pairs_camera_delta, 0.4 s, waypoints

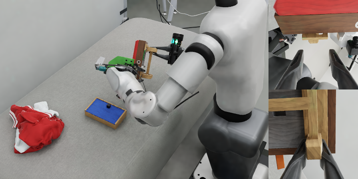R 71 -144 1333, -95 -14 -28, 16 -99 -5, 14. L 22 -49 1225, 47 -2 88, 19 -97 -13, 29. Camera 895, 1 -77 -64

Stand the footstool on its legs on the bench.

R: position x=-1 y=-2 z=+0 rotation rx=+0.4 ry=-0.6 rz=+0.9 grip=-14 | L: position x=+25 y=+3 z=+39 rotation rx=-1.3 ry=+1.2 rz=-0.4 grip=+1
